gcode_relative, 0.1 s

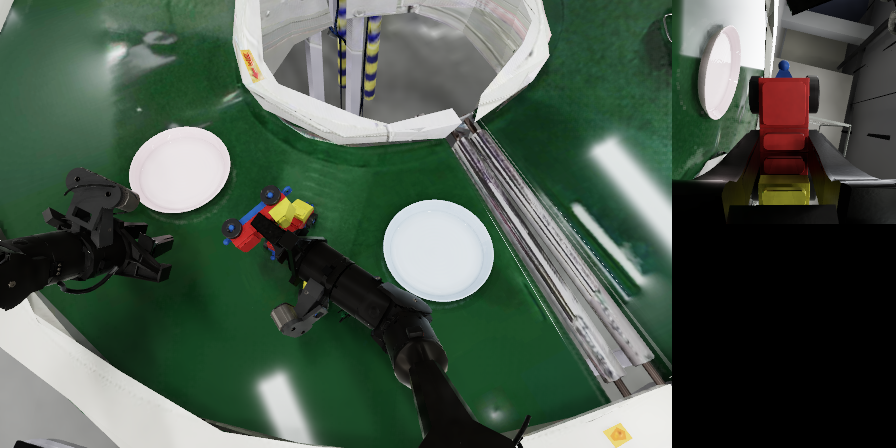R 408 67 149, 37 93 -7, -17 15 97, 31. L 361 215 128, 60 -14 -79, 20 98 -3, 37. Camera 168 -115 748, 41 13 -90, 27 -96 -1

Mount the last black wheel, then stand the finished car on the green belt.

T1 G91 G1 X0.0 Y0.0 Z0.0 A0.0 B0.0 C0.0 S0.0
T2 G91 G1 X0.4 Y-0.1 Z0.0 A0.0 B0.0 C0.3 S37.4
